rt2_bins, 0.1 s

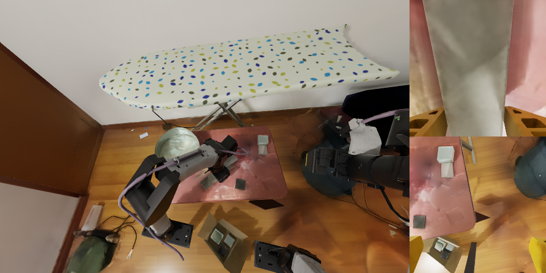R 266 -268 790, 46 3 -89, 1 -100 -2, 94. L 274 56 508, 1 -2 -100, -66 -75 1, 46. Camera 59 2 1206, 49 19 -85, 20 -97 -11

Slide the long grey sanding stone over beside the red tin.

0 127 132 123 128 131 128 64 128 129 132 127 127 127 255
